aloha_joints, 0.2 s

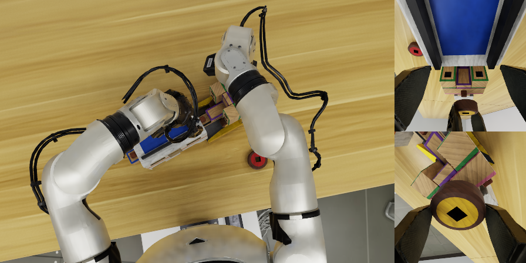R joints -94 -21 114 62 41 44 83, 348 -149 193, -13 -11 -99, 90 -43 -8, 52. L joints -100 26 -102 18 88 -48 20, 307 -29 181, 12 -35 -93, 95 31 1, 74. Camera 126 -11 894, 19 -4 -98, -18 -98 0
[-1.749, 0.448, -1.780, 0.307, 1.531, -0.845, 0.344, 0.92, -1.641, -0.364, 1.990, 1.086, 0.722, 0.760, 1.451, 0.65]

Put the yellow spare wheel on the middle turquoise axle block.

[-1.773, 0.483, -1.787, 0.267, 1.526, -0.876, 0.358, 0.92, -1.641, -0.363, 1.990, 1.087, 0.722, 0.760, 1.451, 0.15]
